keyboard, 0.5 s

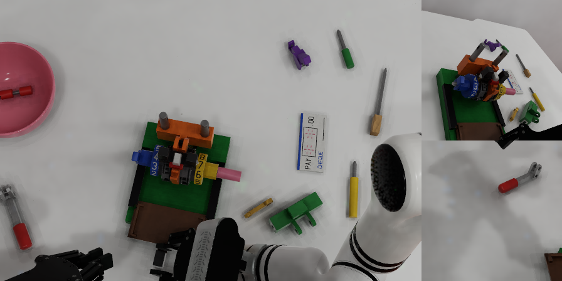R -67 996 137, -69 71 15, 21 0 98, 33. L -136 864 119, 73 53 43, 68 -60 -42, 15. Camera 1035, 0 95 30, 100 0 0

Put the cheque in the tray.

R> d36 r32 w16 i1 q1 l3 z21 L> x1
